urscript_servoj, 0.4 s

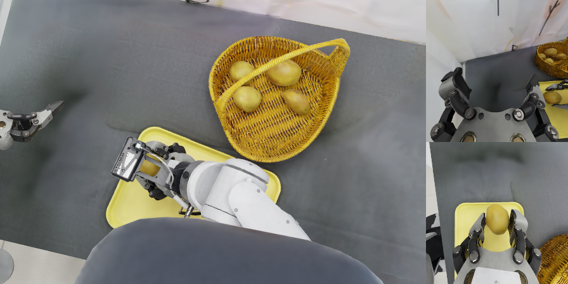R joints -72 -82 38 -96 -75 -25 53, 278 161 78, 13 71 -70, 98 -19 -1, 51. L joints 118 -86 -123 -125 64 -38 -21, 350 357 229, 93 -23 -28, -24 -97 0, 121. Camera 191 13 1034, 16 4 -99, 23 -97 0
servoj([-1.2550, -1.4361, 0.6607, -1.6810, -1.3043, -0.4435, 0.9191]) # right
rq_move(148) # right
servoj([2.0571, -1.4965, -2.1465, -2.1759, 1.1097, -0.6702, -0.3721]) # left
rq_move(0) # left

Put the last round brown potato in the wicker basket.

servoj([-1.2812, -1.4116, 0.6886, -1.7579, -1.2861, -0.4169, 0.9574]) # right
rq_move(235) # right
